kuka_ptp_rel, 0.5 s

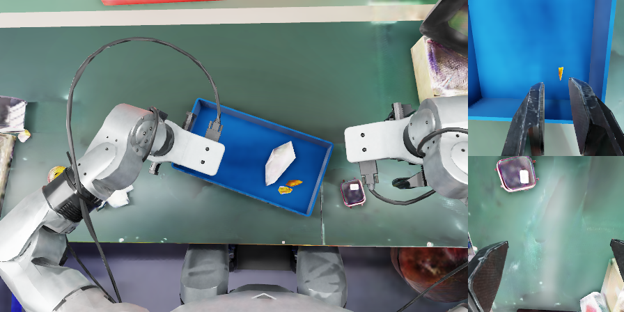R joints -62 -75 61 -23 6 46 77, 240 -201 101, -4 0 -100, 100 6 -4, 81. L joints -48 61 -49 -16 3 25 -75, 250 113 51, -2 -31 -95, -94 33 -8, 17. Camera 148 7 700, 14 6 -99, 1 -100 -6

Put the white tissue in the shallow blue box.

R: GRIP(82.2)
L: PTP_REL {A1 -2.43, A2 3.27, A3 -0.20, A4 -1.38, A5 -3.64, A6 0.08, A7 -0.46}
L: GRIP(81.9)
